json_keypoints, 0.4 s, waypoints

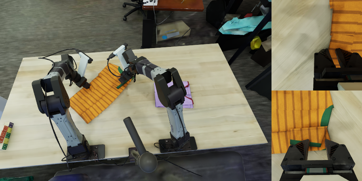R 447 10 30, 33 33 -88, 71 -70 0, 47. L 425 274 16, 18 -20 -96, -71 -70 1, 19. Camera -112 -20 851, 48 -3 -87, -8 -100 -1
{"right": {"points": [407.3, -29.3, 136.2, 422.7, 34.2, 30.0, 470.6, -13.3, 30.0]}, "left": {"points": [403.1, 298.0, 132.0, 411.1, 260.4, 16.7, 438.8, 287.5, 16.3]}}

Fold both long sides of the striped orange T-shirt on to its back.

{"right": {"points": [404.6, -30.1, 119.5, 417.8, 32.7, 12.5, 465.7, -15.7, 11.7]}, "left": {"points": [398.1, 300.2, 122.4, 411.2, 270.6, 6.4, 425.5, 284.7, 6.2]}}
